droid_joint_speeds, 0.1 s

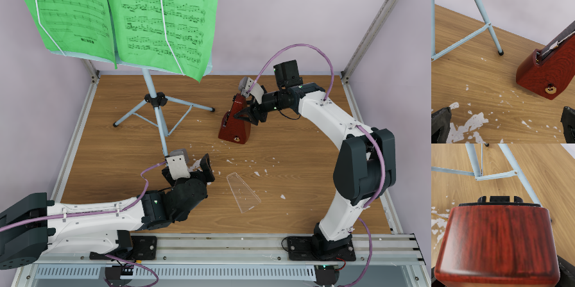R joints 17 105 85 -32 -45 -41, 402 -57 193, 21 80 -56, 96 -26 -2, 60. L joints -70 66 27 6 -57 -52, 230 90 161, 94 -14 -30, -2 -92 38, 89. Camera -110 18 847, 50 0 -86, 1 -100 0

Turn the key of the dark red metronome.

[0.28, -0.12, -0.13, 0.09, 0.08, 0.15, 0.45, -0.15, 0.86, -0.07, 1.11, -0.11, 0.16, 0.00]
